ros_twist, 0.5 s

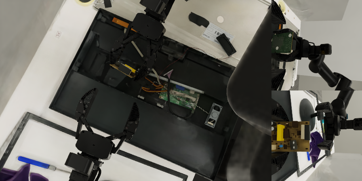R 291 -47 129, 8 95 -29, 99 -9 -3, 63. L 277 25 192, 7 -100 -6, -100 -7 4, 93. Camera 178 127 980, 8 -16 -98, -91 -42 0

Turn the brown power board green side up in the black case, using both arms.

right_twist: {linear: {x: -0.008, y: 0.008, z: 0.013}, angular: {x: 0.30, y: -0.04, z: 0.03}}
right_gripper: {position: 0.022}
left_twist: {linear: {x: 0.003, y: -0.045, z: 0.000}, angular: {x: -0.11, y: -0.07, z: -0.28}}
left_gripper: {position: 0.088}
